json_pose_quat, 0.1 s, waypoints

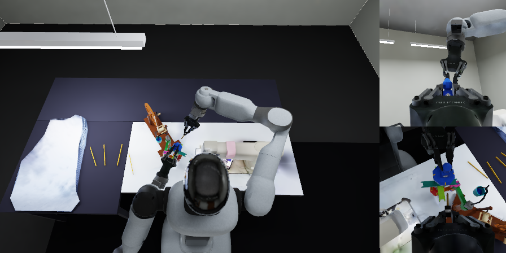R 415 78 328, -19 35 -92, 53 82 21, 12. L 329 126 346, 84 -41 35, -41 -91 -9, 19. Camera -170 42 1427, 50 1 -87, 1 -100 0
{"right": {"position": [0.415, 0.078, 0.328], "rotation": [0.139, -0.259, -0.944, -0.148], "gripper": 0.012}, "left": {"position": [0.329, 0.126, 0.346], "rotation": [0.148, 0.548, -0.154, 0.809], "gripper": 0.019}}

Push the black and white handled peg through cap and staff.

{"right": {"position": [0.395, 0.095, 0.330], "rotation": [0.138, -0.200, -0.957, -0.156], "gripper": 0.000}, "left": {"position": [0.329, 0.126, 0.347], "rotation": [0.147, 0.548, -0.153, 0.809], "gripper": 0.000}}
